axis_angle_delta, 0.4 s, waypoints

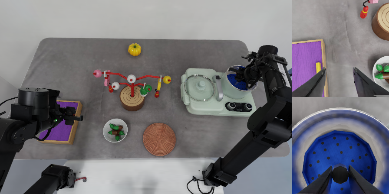R 440 -502 132, 36 -17 -92, -42 -91 1, 22. L 226 266 224, 56 -9 -82, -15 -99 0, 34. Camera 0 6 770, 46 -4 -89, -1 -100 4

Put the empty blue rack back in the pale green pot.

right position: 0.2 -0.2 -0.7; rotation: -0.06 -0.99 -0.08 0.7; gripper: 0.0
left position: 0.0 0.0 0.0; gripper: 3.4
